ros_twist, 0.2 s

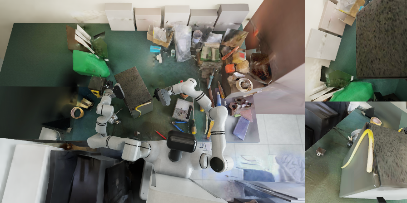R 361 174 229, -3 59 -81, 75 55 37, 0. L 405 485 235, 74 20 -64, -54 -39 -74, 0. Camera -19 109 1403, 28 6 -96, 17 -98 -1

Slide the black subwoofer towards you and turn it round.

right_twist: {linear: {x: -0.002, y: 0.002, z: 0.011}, angular: {x: 0.00, y: 0.00, z: 0.00}}
right_gripper: {position: 0.000}
left_twist: {linear: {x: 0.000, y: 0.000, z: 0.000}, angular: {x: 0.00, y: 0.00, z: 0.00}}
left_gripper: {position: 0.000}
